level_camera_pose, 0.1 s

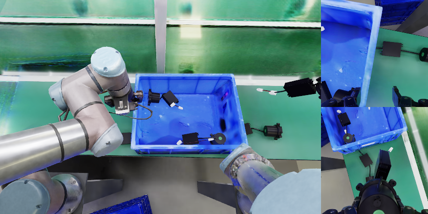R 526 469 252, -1 100 0, 30 1 95, 57. L -135 668 271, -1 100 3, -98 -1 -17, 55. Camera 901, 0 93 37, 100 0 0
R632617313499600500530501595057 L466667318499600503402499483055

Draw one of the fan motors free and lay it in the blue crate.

R603618312499600500530501595017 L451661312499600501416500446054
